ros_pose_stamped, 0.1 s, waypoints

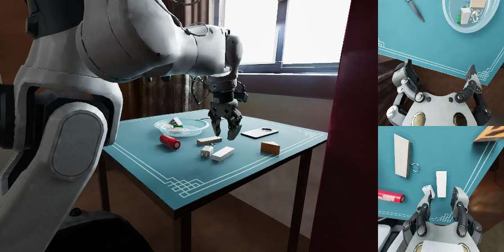R 288 -241 66, 20 5 -98, 21 -98 -1, 49. L 393 303 196, 13 -43 -89, -95 -30 1, 120. Camera -192 -656 259, 61 75 -25, 78 -63 0
right_pose: {position: {x: 0.2880, y: -0.2407, z: 0.0655}, orientation: {x: -0.989, y: -0.107, z: -0.103, w: 0.014}}
right_gripper: {position: 0.0487}
left_pose: {position: {x: 0.3929, y: 0.3029, z: 0.1960}, orientation: {x: 0.786, y: -0.574, z: 0.184, w: 0.139}}
left_gripper: {position: 0.1203}

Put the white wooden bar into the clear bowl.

right_pose: {position: {x: 0.2887, y: -0.2410, z: 0.0655}, orientation: {x: -0.989, y: -0.106, z: -0.105, w: 0.015}}
right_gripper: {position: 0.0484}
left_pose: {position: {x: 0.3959, y: 0.3127, z: 0.1986}, orientation: {x: 0.786, y: -0.573, z: 0.185, w: 0.138}}
left_gripper: {position: 0.1206}
